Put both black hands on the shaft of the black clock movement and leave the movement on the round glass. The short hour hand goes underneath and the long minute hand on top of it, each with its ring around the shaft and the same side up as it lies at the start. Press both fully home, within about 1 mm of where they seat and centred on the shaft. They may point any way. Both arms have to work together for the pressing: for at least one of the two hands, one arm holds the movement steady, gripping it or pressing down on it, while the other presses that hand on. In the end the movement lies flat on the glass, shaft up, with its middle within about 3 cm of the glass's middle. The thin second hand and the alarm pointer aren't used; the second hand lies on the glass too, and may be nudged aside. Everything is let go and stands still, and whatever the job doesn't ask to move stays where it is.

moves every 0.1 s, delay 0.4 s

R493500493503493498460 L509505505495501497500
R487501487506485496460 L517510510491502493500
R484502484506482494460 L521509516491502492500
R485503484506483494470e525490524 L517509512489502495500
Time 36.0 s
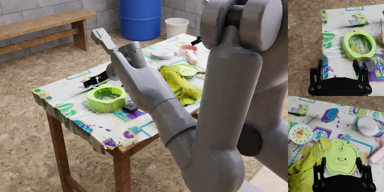C531 R559618570429559538547501588070e636611480 L459617469449559563579503561069e529608366

R484502484507482494482e525488526 L517511512489503496500e460486508
R486505485508482493492 L516511513491502496500e472491515
R484504484507482494500 L516511513493501497500
R484503485507482494500e514485529 L518511513494501497500
R484503486507483494500e514481532 L521513515496500497500e497501516
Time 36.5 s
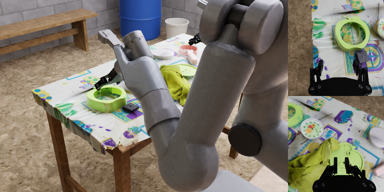C531 R552617563425561525523489597014e642608487 L469623474459573554581502558069e518606370

R485505487507483493500 L519514514498499499500e495499511
R484505486507482494500 L518515513499498500500
R484504487507482495500 L518516512500498501500
R484504487507483495500e501479531 L520517513503497502500e499499500
R483504487507483494500e500476534 L520520512504497502500e500499496
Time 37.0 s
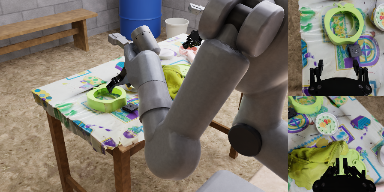C531 R543619554426567509490476597009e649601500 L478629480464581546582503558069e512605378

R486506490508482493500 L516521509505497505500
R484505488508482494500 L516521509507495506500
R484505488508483495500 L519525509508495506500
R483505487507482495500e484480525 L517526509508495507500
R482506487506482495500e482478526 L514528507509494509500e524509497
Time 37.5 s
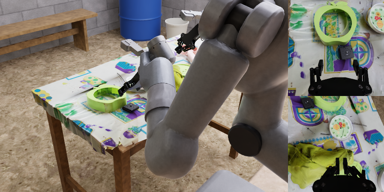C531 R535622546432574495458468585009e647593513 L486637487457577548578504563069e514606379

R485506492508483494500 L513529506510494510500e527510499
R484506489508483494500 L512532503509494510500
R482506487507483495500 L507532502509495510500
R482508487506482495500e474483515 L505521501505498505500
R483509488506482495500e473479516 L504510499
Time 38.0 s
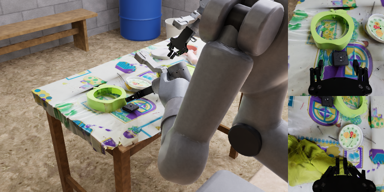C531 R527626539443581484431464563009e639586524 L491646492440559554569504572069e521609377

R484508491508483495500
R483509489508483495500
R483511487507482495500
R484511488507482495500e468482506 Le507502501
R485512489507483494500e468478506 Le507502500
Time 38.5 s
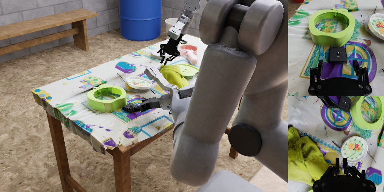C531 R520631533458588479412466533009e625580529 L493656492431546556565504576069e527611378

R486512493508483494500 L501502499
R485513491507482495500
R486515490507482495500
R488516490507483494500e466483494
R488516490507483494500e466480493
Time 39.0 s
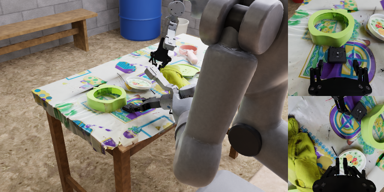C531 R512637527473594479404472500009e609574531 L493656493431546556565504576069e529611378

R489515496508482495500
R489517494507482495500
R491520493507483494500
R491520493507483494500e467490479
R494511495504490497500e479488489
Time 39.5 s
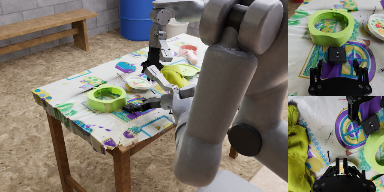C531 R507645522488598485407483467009e593568527 L493656493431546556565504576069e529611378

R496508500505491497500
R497512501505490497500
R496513496504489497500
R499508497502494498500
R499507499502497498500
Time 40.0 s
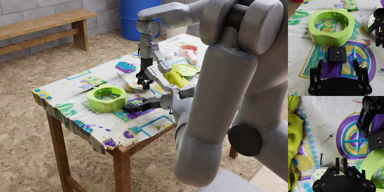C531 R503653519499600493418495442009e579565519 L493656493431546556565504576069e529611378

R499508500502497499500e492497492
R499508497501496499500e492497492
R500506501502497499500
R499506501501497499500
R500506499501497499500 Le505501501
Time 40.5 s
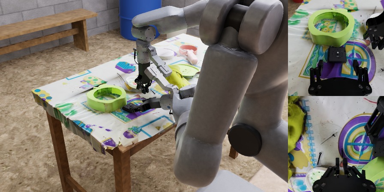C531 R502658519503600498426501433009e574565513 L493656493431546556565504576069e529611378

R500506499501498499500 Le505501501
R500504499
hold
hold
hold
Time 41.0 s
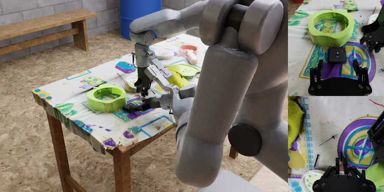C531 R502661519505600500430503429009e571565509 L493656493431546556565504576069e529611378

R499503501501498501500 L496502503500501501500
R498506502502497502500 L493505506501502501500
R499507501 L491505507
R501506501 L491505505501502501500
R501504500 L493503504
R500503499 L493503502
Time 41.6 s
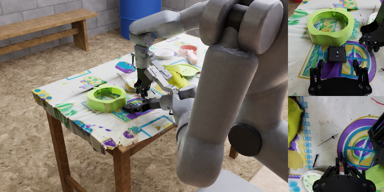C531 R501662519504600501431504427009e570565508 L493657493432546557566504575069e530611378

R500502500 L494503503
R500502500 L494503503
R500502500 L495502504
L497501503
R500502500 L498500502
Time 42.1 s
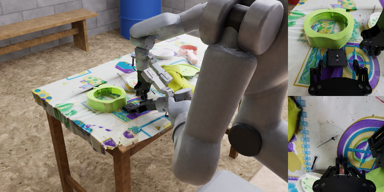C531 R501664519503600502432504427009e570566507 L490659495433545559567504574069e528611380

R500503500
R501502500 L499499501
L499498501
L499498501
hold
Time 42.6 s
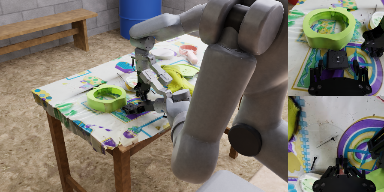C531 R501665519503600502432504427009e570566506 L488661496433545559567504574069e528611381

hold
R501502500
hold
R501502500
R501502500
R501502500
R501502500
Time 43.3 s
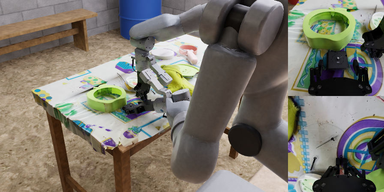C531 R501665519503600502432504427008e570566506 L488660497433545559567504574069e528611381

R501502500
R501502500
R501502500
R501502500
R501502500
R501502500
R501502500500500500495
R501502500500500500495
R501502500500500500495
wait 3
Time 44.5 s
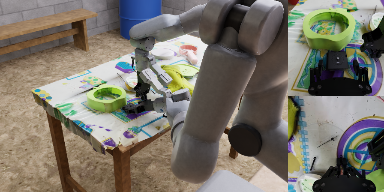C531 R501665519503600502432504427004e569567506 L488660497433545559567504574069e528611381

R500501500500500500508
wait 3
R500496499 L500500500501500500460
R500492498 L500500500501500500460
R499488497 L502500500500503500460
R498487498 L503498499499505500460
R497487496 L505497499499511500460
R497488496 L507498500500516499460
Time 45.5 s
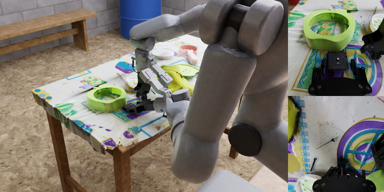C531 R501665518504600502432504426002e570566507 L488660497433544559567503574052e527611380

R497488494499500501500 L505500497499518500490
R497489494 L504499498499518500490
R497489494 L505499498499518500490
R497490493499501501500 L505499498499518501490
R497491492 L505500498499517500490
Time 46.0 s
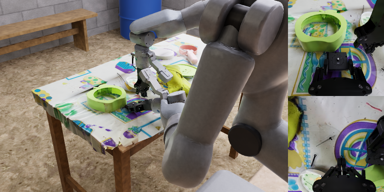C531 R501660516503600502432504426002e571564510 L490659497445545570579502561047e521608375

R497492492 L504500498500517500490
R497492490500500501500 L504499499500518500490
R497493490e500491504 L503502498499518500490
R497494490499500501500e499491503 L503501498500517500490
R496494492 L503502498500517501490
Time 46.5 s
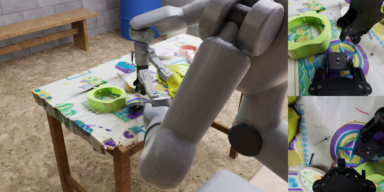C531 R500656512503600501432503427000e572562513 L494658497470545584595501533047e510601367

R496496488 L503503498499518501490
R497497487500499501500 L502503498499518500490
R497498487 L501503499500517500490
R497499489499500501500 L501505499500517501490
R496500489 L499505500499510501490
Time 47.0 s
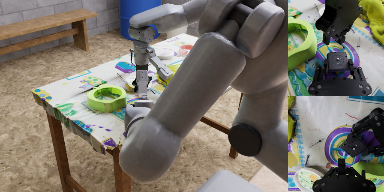C531 R499653507502600500431501427000e572560513 L498658497500545589600500500047e502595366

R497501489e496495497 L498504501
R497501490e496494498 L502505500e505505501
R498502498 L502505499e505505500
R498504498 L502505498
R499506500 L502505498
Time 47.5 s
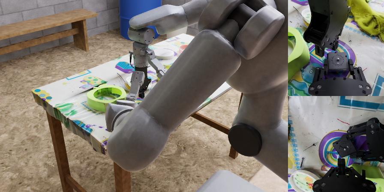C531 R498654502501600499432500427000e571560512 L499659497521545587597501476047e497592370

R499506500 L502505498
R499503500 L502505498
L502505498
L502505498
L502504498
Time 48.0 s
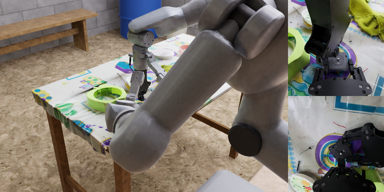C531 R498656500501600499432500427000e570560511 L499659497522545587597501476047e498593370

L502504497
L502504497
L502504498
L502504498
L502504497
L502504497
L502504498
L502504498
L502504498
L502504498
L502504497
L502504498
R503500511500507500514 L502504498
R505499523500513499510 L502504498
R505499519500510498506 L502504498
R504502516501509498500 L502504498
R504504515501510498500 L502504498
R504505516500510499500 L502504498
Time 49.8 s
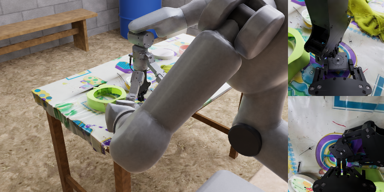C531 R498656502501600499428500431007e570560511 L499659497522545587597501476047e498593370

R502503509500506499500 L502504498
R503505506500506499500 L502504498
R502507504500506499500 L502504498
R502508503499505499500 L502504498
R502506502499505499500 L502504498
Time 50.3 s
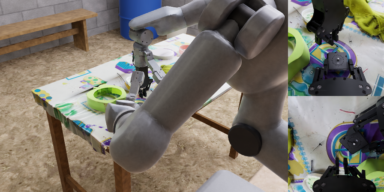C531 R500657511503600500418503443010e571561511 L499659497522545587597501476047e498593370

R502505502500504499500e497499496 L502504498
R502505503500504499500e496499496 L502504498
R501505505501504499500 L502504498
R501505504500504500500 L502504498
R501504500 L502504498
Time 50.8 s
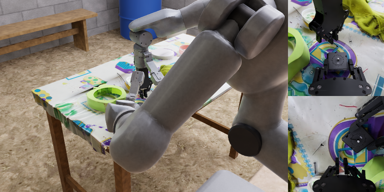C531 R500660513505600499413504451010e570563510 L499659497522545587597501476047e498593370

L502504498
L502504498
L502504498
L502504498
L502504498
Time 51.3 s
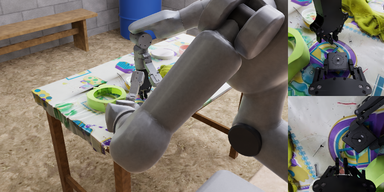C531 R501661515505600500411504455010e570563509 L499659497522545587597501476047e498593370

L502504498
L502504498
L502504498
L502504498
R504502499 L502504498
R507503498500499500500 L502504498
R507504497 L502504498
R506503498 L502504498
R504501499 L502504498
R501502500 L502504498
R498503499 L502504498
R498503498 L502504498
R498503497 L502504498
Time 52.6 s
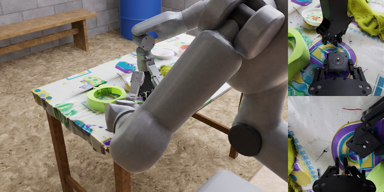C531 R504663514505600499411504455010e572563511 L499659497522545587597501476047e498593370

R498502498 L502504498
R499502498 L502504498
R500502498 L502504498
R500503498 L502504498
R500502498 L502504498
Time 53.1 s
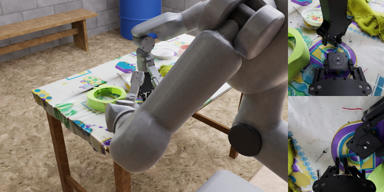C531 R503664514505600499411504455010e571564511 L499659497522545587597501476047e498593370

R500502498 L502504498
R501502499 L502504498
R501502499 L502504498
R501501498 L502504498
R501501498 L502504498
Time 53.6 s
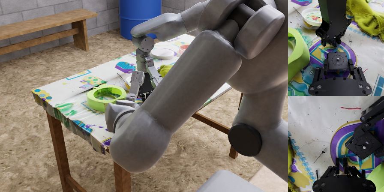C531 R503665514505600499411504455009e571564510 L499659497522545587597501476047e498593370

R501501499 L502504498
R501501499 L502504498
R501501499 L502504498
R501501499 L502504498
R501501499 L502504498
R501501499 L502504498
L502504498
L502504498
L502504498
R501498499 L502504498
R501495499 L502504498
R498495501 L502504498
R494495503 L502504498
R492496502 L502504498
R494497500 L502504498
R497498499 L502504498
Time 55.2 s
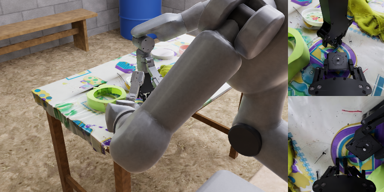C531 R503664513505600499411505454009e571564510 L499659497522545587597501476047e498593370

R498499499 L502504498
R498499499 L502504498
R498498499 L502504498
R498498499 L502504498
R498498499 L502504498
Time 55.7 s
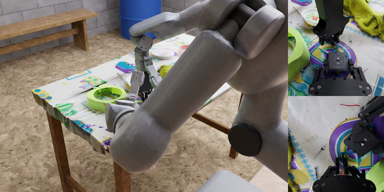C531 R502664514505600500411505454009e570564508 L499659497522545587597501476047e498593370

R498498499 L502504498
R498498499 L502504498
R498498499 L502504498
R499498499 L502504498
L502504498
L502504498
L502504498
L502504498
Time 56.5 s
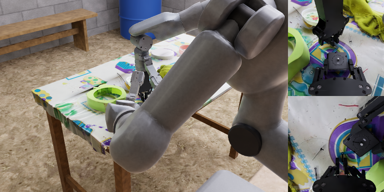C531 R501663514505600500411504454009e570564508 L499659497522545587597501476047e498593370

L502504498
L502504498
L502504498
R500503500500499500500 L502504498
R500505500 L502504498
R500505499501498500500 L502504498
R501505499 L502504498
R500505498 L502504498
R500505498 L502504498
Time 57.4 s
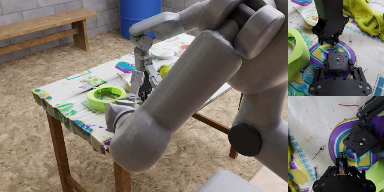C531 R501663514505600499411504454009e570564508 L499659497522545587597501476047e498593370

R500504499 L502504498
R500503500 L502504498
R501503500 L502504498
R501503499 L502504498
R501503499 L502504498
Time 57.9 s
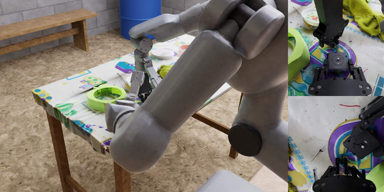C531 R501665514505600500412504453009e569565507 L499659497522545587597501476047e498593370

R501503499 L502504498
R501503499 L502504498
R501503499 L502504498
R501503499 L502504498
R501503499500500499495 L502504498
R501503499500500499495 L502504498
R501503499500500500495 L502504498
R501502499 L502504497
R501502499 L502504497
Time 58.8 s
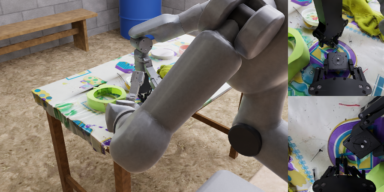C531 R501665514505600500412504453008e569565506 L499659497522545587597501476047e498593370

R501502499 L502504498
R501502499500499500508 L502504498
R501502499 L502504498
R501502499 L502504498
R501502499 L502504497
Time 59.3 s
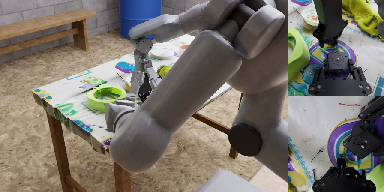C531 R501666514505600500412505454002e569565506 L499659497522545587597501476047e498593370

R500488496 L502504498
R499475494498498500500 L502504498
R495467491498497502500 L502504498
R493469488498497503500 L502504498
R492482483498498502500 L502504497
R493493486 L502504497
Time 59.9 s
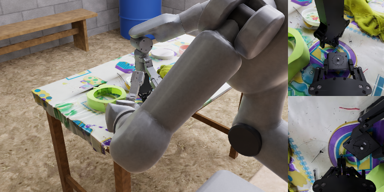C531 R501663513505600500412505453002e569564508 L499659497522545587597501476047e498593370

R495499486500498501500 L502504498
R496500488 L502504498
R496500490 L502504498
R497500492 L502504498
R498503495 L502504497
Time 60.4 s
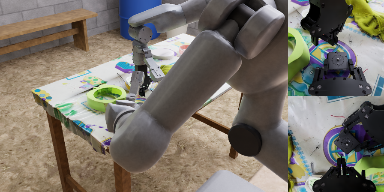C531 R499654507503600497414501450002e571559512 L499659497522545587597501476047e498593370

R499505498 L502504497
R499506499e496498496 L502504498
R500507500e496498496 L502504498
R499503502 L502504497
L502504497
